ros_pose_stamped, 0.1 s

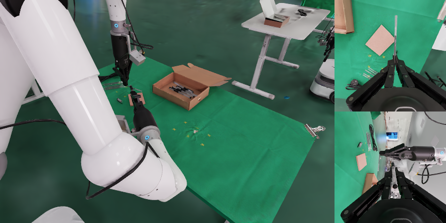R 302 -50 171, 48 87 -1, 1 1 100, 8. L 383 109 118, -2 1 -100, -98 -19 2, 2. Camera -136 -627 663, 58 52 -63, 67 -74 0
right_pose: {position: {x: 0.3018, y: -0.0497, z: 0.1710}, orientation: {x: 0.179, y: 0.687, z: 0.682, w: 0.175}}
right_gripper: {position: 0.0081}
left_pose: {position: {x: 0.3829, y: 0.1086, z: 0.1185}, orientation: {x: 0.770, y: -0.638, z: -0.011, w: 0.002}}
left_gripper: {position: 0.0018}

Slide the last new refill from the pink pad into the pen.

right_pose: {position: {x: 0.3018, y: -0.0494, z: 0.1714}, orientation: {x: 0.178, y: 0.687, z: 0.682, w: 0.175}}
right_gripper: {position: 0.0000}
left_pose: {position: {x: 0.3922, y: 0.1159, z: 0.1543}, orientation: {x: 0.644, y: -0.765, z: -0.007, w: 0.001}}
left_gripper: {position: 0.0000}
